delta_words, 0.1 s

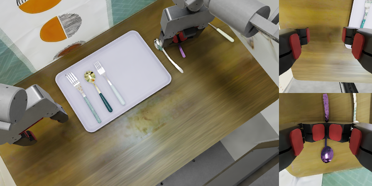R 157 1036 479, -2 100 7, -96 0 -29, 1. L -310 924 116, 0 100 0, 83 0 56, 106. Camera 1032, 0 97 25, 100 0 0

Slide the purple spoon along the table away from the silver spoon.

R right 1 down 2 open 12 L right 0 open 1
